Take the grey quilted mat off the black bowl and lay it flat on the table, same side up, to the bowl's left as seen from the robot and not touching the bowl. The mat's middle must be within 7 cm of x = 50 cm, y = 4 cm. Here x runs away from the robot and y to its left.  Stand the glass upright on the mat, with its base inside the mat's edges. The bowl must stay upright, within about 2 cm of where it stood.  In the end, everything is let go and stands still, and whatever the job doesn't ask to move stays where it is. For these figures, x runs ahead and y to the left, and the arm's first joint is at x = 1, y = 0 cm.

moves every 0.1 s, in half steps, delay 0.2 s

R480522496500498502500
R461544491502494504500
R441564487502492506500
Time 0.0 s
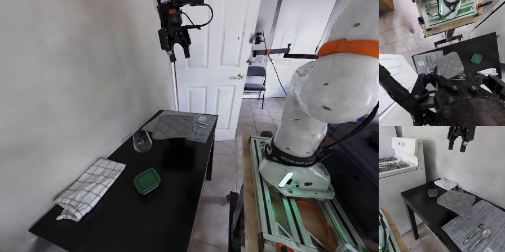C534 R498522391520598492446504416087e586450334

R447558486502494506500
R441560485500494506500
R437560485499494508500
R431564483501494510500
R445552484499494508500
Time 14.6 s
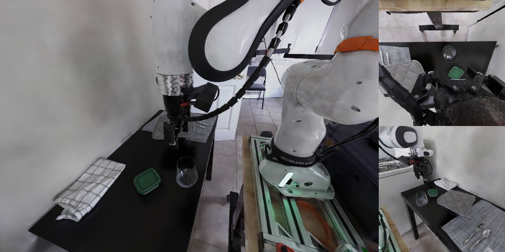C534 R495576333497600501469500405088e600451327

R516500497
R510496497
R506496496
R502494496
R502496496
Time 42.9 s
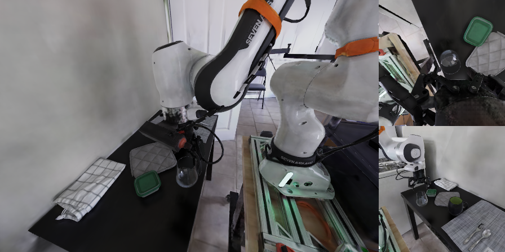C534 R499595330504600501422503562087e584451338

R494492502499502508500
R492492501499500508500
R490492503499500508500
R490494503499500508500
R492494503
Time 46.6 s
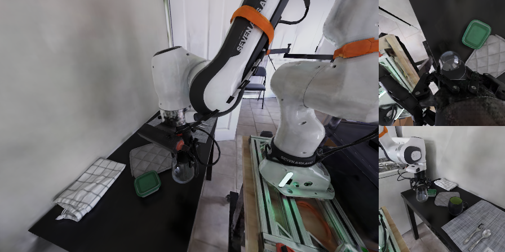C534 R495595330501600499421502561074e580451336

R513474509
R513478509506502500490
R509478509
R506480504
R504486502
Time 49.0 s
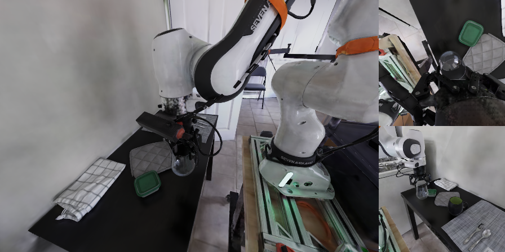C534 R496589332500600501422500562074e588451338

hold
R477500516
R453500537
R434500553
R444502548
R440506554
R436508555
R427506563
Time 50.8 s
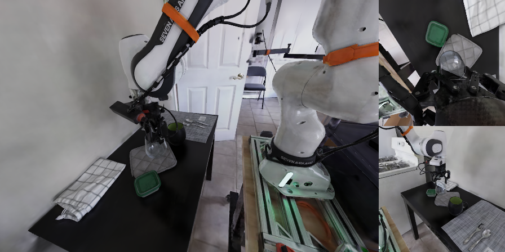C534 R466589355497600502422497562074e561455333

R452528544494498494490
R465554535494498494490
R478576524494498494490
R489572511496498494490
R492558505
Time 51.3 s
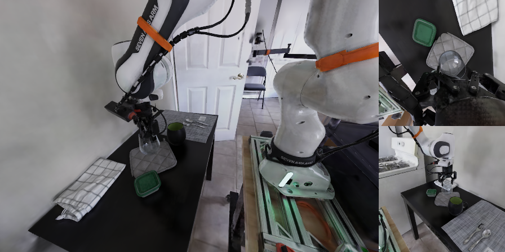C534 R457593363499600502422498563074e550459332

R492536501
R492518501
R494512502494500504490
R498514504
R500514504
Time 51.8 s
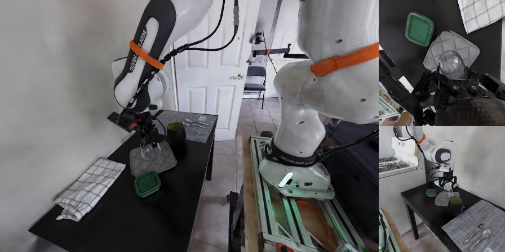C534 R456602363501600502422499562074e543464331

R500514502
R500512502498498500514
R500512502498498500514
R500512502498500500514
R502510502498500500507
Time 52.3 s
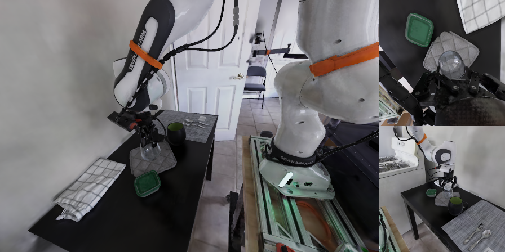C534 R456602364500600501422500562077e542464331

hold
R498492502
R498488500
R500488498
R504492496
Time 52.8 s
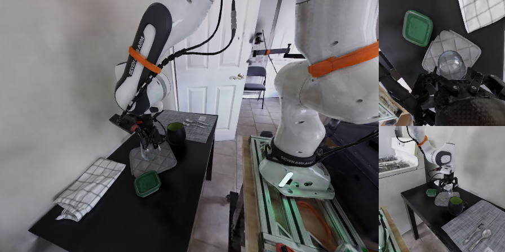C534 R456605364500600501422500562088e541465331

R506492496
R506492496
R506476496
R506462496
R508444497
R510432499
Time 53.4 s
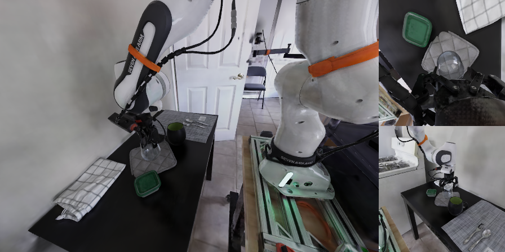C534 R455604364499600500422499562088e542465332

R512408503
R514388505
R514412505504502496500
R514442505504502496500
R516478505506502494500
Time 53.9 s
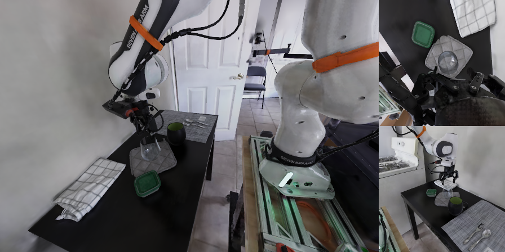C534 R454590363498600498421500561088e549460333

R516502505507502492500
R516510505507504492500
R514510505507504492500
R510510507506502494500
R506508504
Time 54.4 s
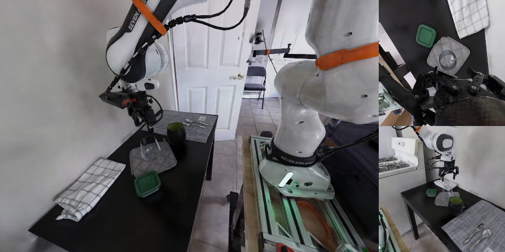C534 R455584363499600498421500562088e553458334

R502506504
hold
hold
hold
R496498500
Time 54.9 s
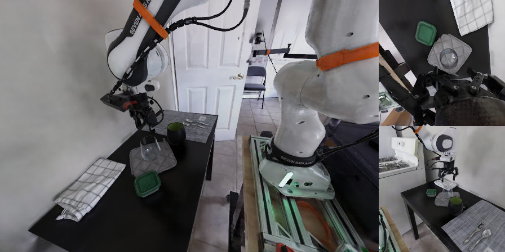C534 R456585364501600500422501562088e553458333

R496498500
R496498500
R496498500
R496498500
R496498500
R496498500
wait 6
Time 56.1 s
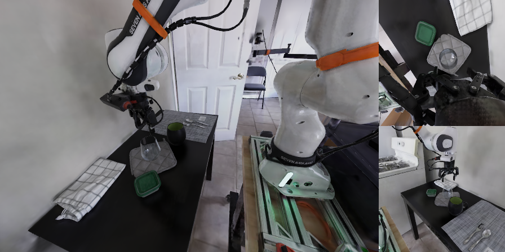C534 R456585364500600500422500562088e553458333

hold
hold
hold
hold
hold
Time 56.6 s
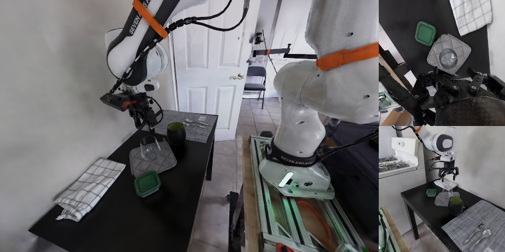C534 R456585364500600500422500562088e553458333

hold
hold
hold
hold
hold
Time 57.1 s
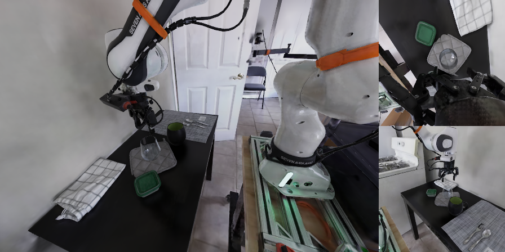C534 R456585364500600500422500562088e553458333

done
